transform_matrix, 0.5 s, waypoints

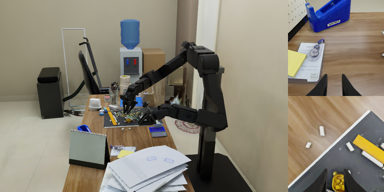R 513 56 93, 33 41 -85, 75 -66 -3, 23. L 434 326 135, 86 -3 -50, -3 -100 1, 20. Camera 533 1733 824, -8 -94 -34, -100 9 0
right matrix: 0.575 0.749 0.329 0.513 0.630 -0.662 0.406 0.056 0.522 -0.026 -0.852 0.093; gripper: 0.023
left matrix: 0.502 -0.029 0.865 0.434 -0.006 -1.000 -0.029 0.326 0.865 0.009 -0.502 0.135; gripper: 0.020

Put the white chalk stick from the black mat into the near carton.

right matrix: 0.464 0.830 0.310 0.537 0.692 -0.558 0.458 0.127 0.553 0.002 -0.833 0.079; gripper: 0.024
left matrix: 0.503 -0.028 0.864 0.434 -0.006 -1.000 -0.029 0.326 0.864 0.010 -0.503 0.135
